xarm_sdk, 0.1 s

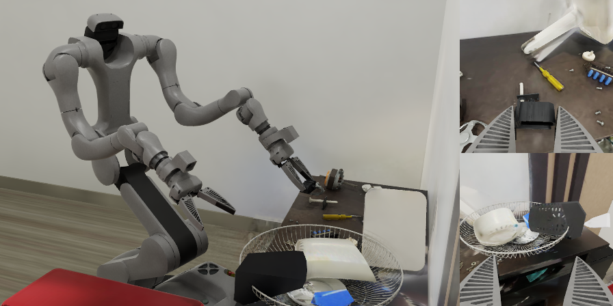R 516 -224 152, 90 0 -43, 1 -100 1, 119. L 477 281 85, 70 12 -70, 16 -99 0, 66. Base. Camera 1410 -1158 820, -63 70 -34, 74 67 0
right.set_servo_cartesian([515.7, -224.3, 151.8, 179.2, -64.2, 1.2])
right.set_gripper_position(844)
left.set_servo_cartesian([476.8, 281.1, 85.3, -179.9, -45.3, 9.3])
left.set_gripper_position(468)
base.move(0.0, 0.0, 0.0)

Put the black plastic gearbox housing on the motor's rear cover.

right.set_servo_cartesian([515.7, -224.4, 151.6, 179.2, -64.3, 1.2])
left.set_servo_cartesian([469.6, 295.7, 83.8, -179.8, -45.3, 11.7])
left.set_gripper_position(393)
base.move(-0.2, 0.1, 0.0)
